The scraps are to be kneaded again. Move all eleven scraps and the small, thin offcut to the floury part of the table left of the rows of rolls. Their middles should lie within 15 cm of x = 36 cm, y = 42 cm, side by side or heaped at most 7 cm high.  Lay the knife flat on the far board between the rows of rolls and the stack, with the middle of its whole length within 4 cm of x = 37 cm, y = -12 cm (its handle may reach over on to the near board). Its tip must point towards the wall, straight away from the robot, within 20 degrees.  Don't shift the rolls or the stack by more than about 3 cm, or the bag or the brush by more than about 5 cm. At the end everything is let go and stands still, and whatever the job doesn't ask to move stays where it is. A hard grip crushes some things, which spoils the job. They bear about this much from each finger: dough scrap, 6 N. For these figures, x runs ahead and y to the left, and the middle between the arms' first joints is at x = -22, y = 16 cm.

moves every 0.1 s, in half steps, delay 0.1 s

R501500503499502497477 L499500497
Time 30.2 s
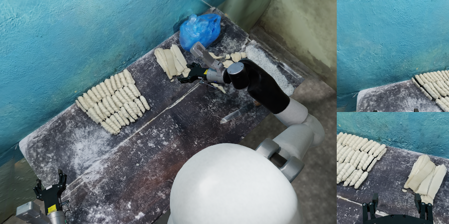C568 R515702379431558543554501584070e625690314 L393699269457528586589500545069e478723180

R500500507498502496477 L499500494
R507512523491508488485e501448536 L495496485
R516524538486516477500e499416556 L492494474
R544546551481522467500 L487492457
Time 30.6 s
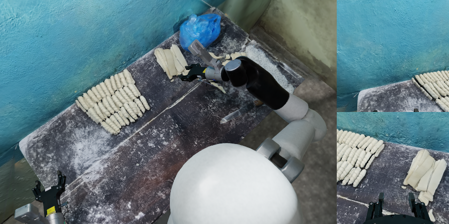C568 R516705381437565542558503581048e625685318 L392698267457528586589500545069e478723179

R567560555477526465500 L482490442
R596568550473526467500e500420526 L478488430
R617572542471526468500e508430514 L476488424
R645578536472526466500 L476488429
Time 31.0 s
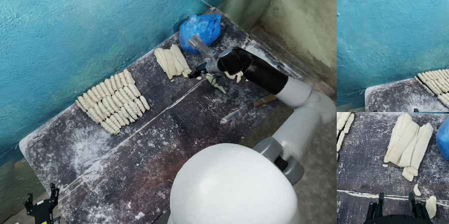C568 R532719390463586536572503569048e624670326 L389695255458528586590499544069e477721173

R646578522472524473500 L477488434
R619576513479518480500e512440496 L482492449
R584572505488512485500 L486494461
R544546501494504491500 L494498480
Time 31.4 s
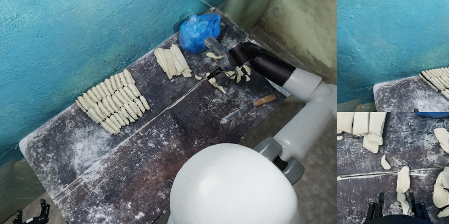C568 R556734394481595524582501558048e626659326 L385693244457528586589500545069e476718168

R514524500 L496500491
R498510499 L500500496
Le500494488
Le499494490
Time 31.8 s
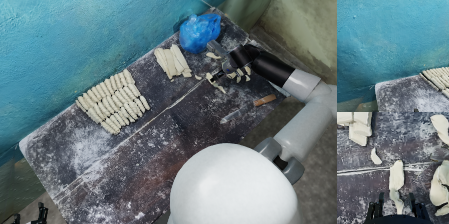C568 R560739394484596522582500557048e626660326 L385693242457528586589500545069e476718167

hold
hold
hold
R500504500
R499510502
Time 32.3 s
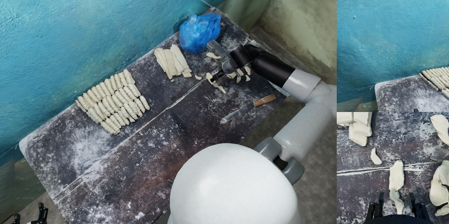C568 R560739394484596522582500557048e626660326 L385693242457528586589500545069e476717165

R499514502
R496516502
R498514503
R497512501e498500503
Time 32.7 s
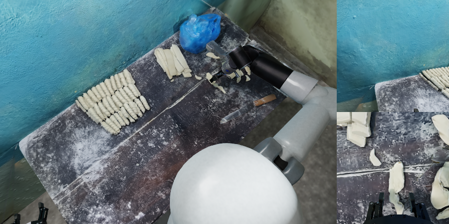C568 R560742395484596522582500557048e625663326 L385693242457528586589500545069e476717165

R499512502e498494503
R501508506
R500508507502502501500
R499514502
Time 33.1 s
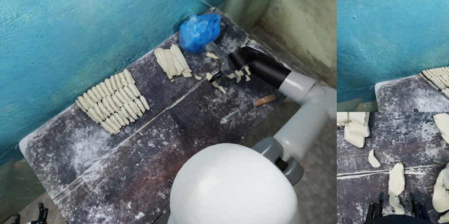C568 R559744395484596523582500557048e625664326 L385693242457528586589500545069e476717165

R500516500
R500518500
R499518502
R498512499
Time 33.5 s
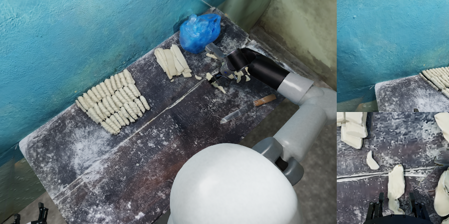C568 R559747396484596523582500557048e624666326 L385693242457528586589500545069e476717165

R498510499
R499514502
R497516501
R497516501e494498506
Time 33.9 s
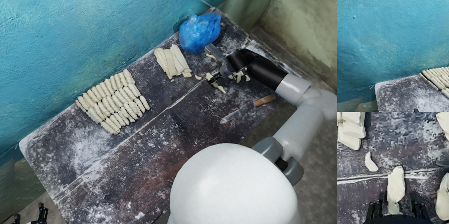C568 R559749396484596523583500556048e624668327 L385693242457528586589500545069e476717165

R497512501e496492507
R501502506
R500502504
R501506503
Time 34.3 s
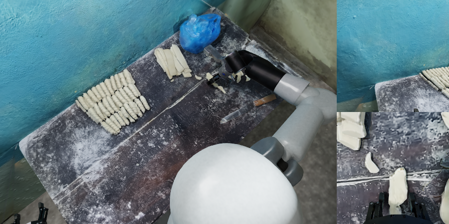C568 R558752396484596523582501557048e623668327 L385693242457528586589500545069e476717165

R500506500
R501504498
R501504498
R503504499
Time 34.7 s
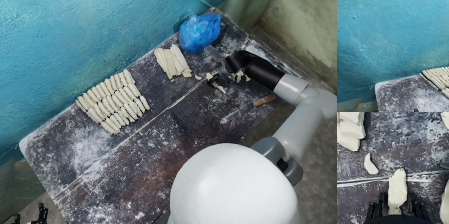C568 R558752397484596523582501557048e623669327 L385693242457528586589500545069e476717165

R503506499
R501506498e498490503
R501506498e497488505
R500500500
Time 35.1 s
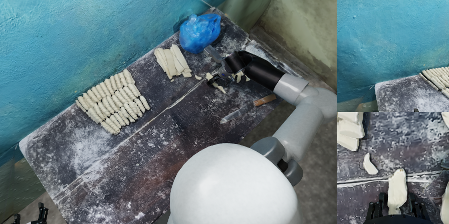C568 R558753397484596523582500557048e622668328 L385693242457528586589500545069e476717165

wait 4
R503500499
R503498499
R503498499500500500495
R503498499500500500495
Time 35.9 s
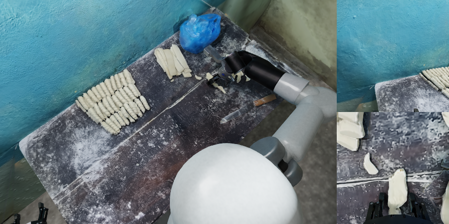C568 R558753397484596523583501556047e622667328 L385693242457528586589500545069e476717165

R502498501500500500495
R500498500500500500495
R500498500500500500495
R502498501500500500495
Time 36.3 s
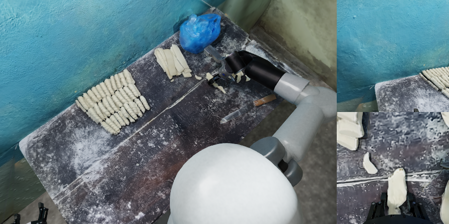C568 R558753397484596523583501556040e622667328 L385693242457528586589500545069e476717165

R502498501500500500495
hold
hold
hold
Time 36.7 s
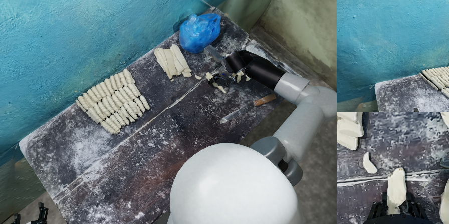C568 R559753397484596522583501556036e623667328 L385693242457528586589500545069e476717165

hold
R500494500
R500488500
R499474502
R498462503
R498456503
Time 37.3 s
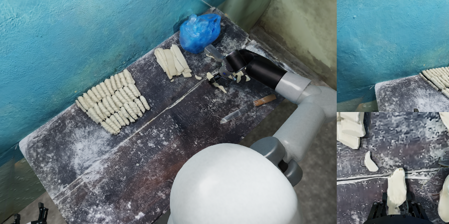C568 R559750396484596522583501556036e623666328 L385693242457528586589500545069e476717165

R498456503
R500468504
R500478504
R499488502
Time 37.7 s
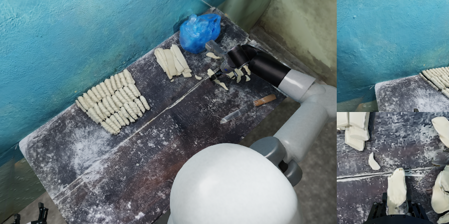C568 R559743396484596522583501556036e624663327 L385693242457528586589500545069e476717165

R498494503
hold
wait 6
R497490498
R495478497
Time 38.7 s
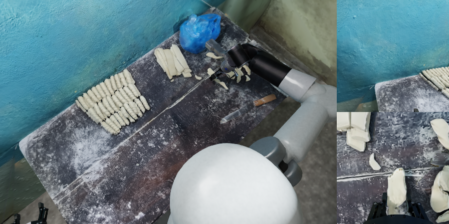C568 R559741397484596522583501556036e624662327 L385693242457528586589500545069e476717165

R473458486503496502500
R455442477508492503500
R421456456512486507500
R396478443513482510500
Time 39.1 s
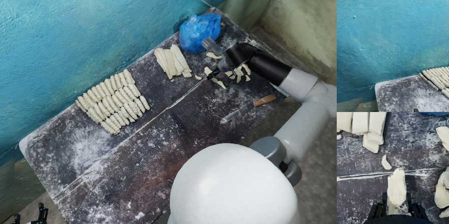C568 R551733393481595525581500559036e624662327 L385693242457528586589500545069e476717165

R383496430509482508500
R370500424508482510500
R365500421507482511500
R368500421505486510500
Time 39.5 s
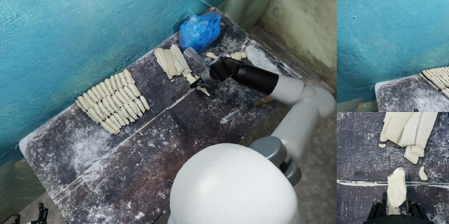C568 R528731380473591530573499568036e618671330 L385693242457528586589500545069e476717165

R366498420505484510500
R364498420505482510500
R365498421505480510500e411538525
R366498420505476510500e411526522
